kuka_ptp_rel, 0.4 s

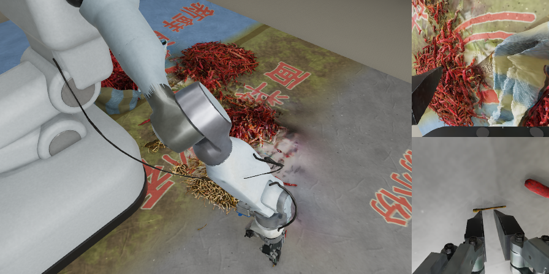R joints -87 24 3 60 -38 8 -25, 109 -711 14, 4 -26 -96, 99 15 0, 14. L joints 45 -17 31 -108 30 -3 23, 379 218 202, 39 -43 -81, -65 49 -58, 101. Camera -344 -845 990, 51 48 -72, 69 -73 0

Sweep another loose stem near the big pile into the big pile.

R: PTP_REL {A1 0.02, A2 -0.09, A3 0.96, A4 -0.45, A5 1.73, A6 0.13, A7 -1.28}
R: GRIP(14.4)
L: GRIP(101.4)
